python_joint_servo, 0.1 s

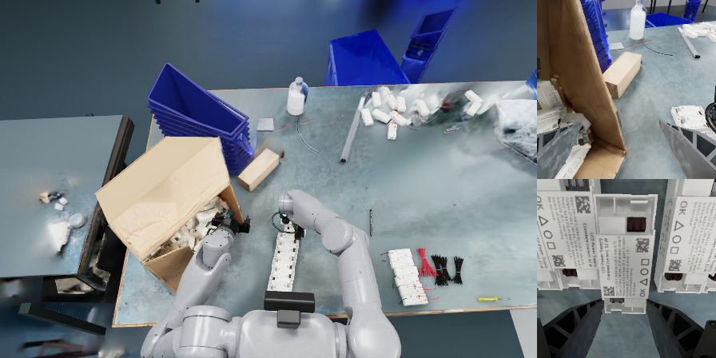R joints -7 -93 -50 -43 53 44 52, 478 -81 26, -4 -24 -97, 99 -14 0, 37. L joints 96 -56 -82 -127 -51 52 28, 459 191 210, 82 -13 -56, -16 -99 -1, 78. Camera -85 33 1358, 53 3 -85, 5 -100 -1
right.servo_j([-0.125, -1.628, -0.867, -0.749, 0.934, 0.767, 0.906])
right.gripper.move(0.037)
left.servo_j([1.681, -0.971, -1.423, -2.216, -0.883, 0.902, 0.482])
left.gripper.move(0.078)

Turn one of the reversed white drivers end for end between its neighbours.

right.servo_j([-0.071, -1.605, -0.856, -0.813, 0.941, 0.784, 0.909])
right.gripper.move(0.024)
